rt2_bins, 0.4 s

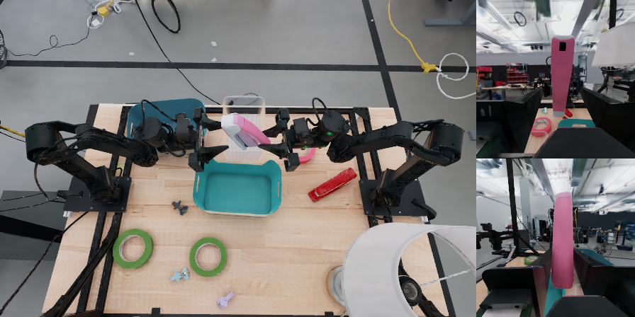R 96 -42 267, -14 98 15, 99 14 1, 30. L 98 59 288, 1 -97 25, -100 -1 -2, 62. Camera -252 14 922, 41 1 -91, 2 -100 0

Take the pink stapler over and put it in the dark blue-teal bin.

0 128 128 128 128 128 128 255 128 112 132 126 127 127 73
